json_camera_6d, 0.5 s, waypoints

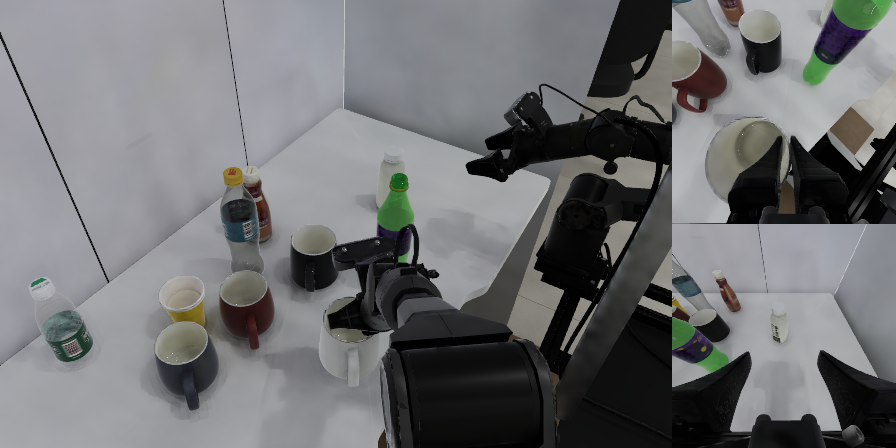R 270 -127 976, -72 7 70, 55 -57 62, 85. L 57 137 785, -5 31 95, 97 -22 12, 10. Camera 754, 0 -74 -67
{"right": {"position": [0.270, -0.127, 0.976], "rotation": [-0.435, -0.822, -0.368, 0.546, -0.566, 0.617], "gripper": 0.085}, "left": {"position": [0.057, 0.137, 0.785], "rotation": [-0.242, -0.926, 0.290, 0.969, -0.216, 0.119], "gripper": 0.010}}

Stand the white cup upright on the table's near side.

{"right": {"position": [0.221, -0.101, 1.034], "rotation": [-0.461, -0.815, -0.352, 0.529, -0.570, 0.628], "gripper": 0.084}, "left": {"position": [0.068, 0.183, 0.810], "rotation": [-0.236, -0.928, 0.288, 0.971, -0.215, 0.101], "gripper": 0.000}}
